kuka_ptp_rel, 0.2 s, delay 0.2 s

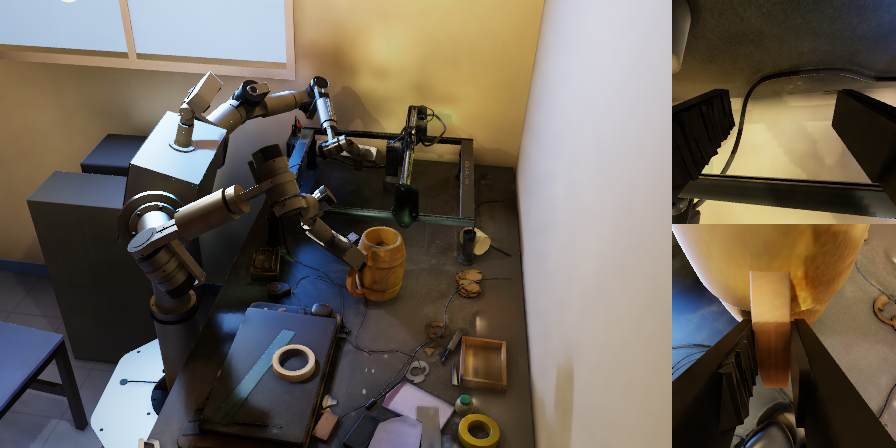R joints 49 68 -33 -98 76 35 68, 415 -51 145, 41 44 -79, 74 -67 1, 19. L joints 17 23 -12 -116 -45 114 31, 396 627 90, 19 77 -60, -97 24 0, 72. Camera 510 -1498 1265, -9 82 -56, 99 10 0

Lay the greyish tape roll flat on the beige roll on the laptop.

R: PTP_REL {A1 0.11, A2 0.21, A3 -0.07, A4 0.46, A5 0.86, A6 0.07, A7 -0.88}
R: GRIP(44.9)
L: GRIP(72.0)
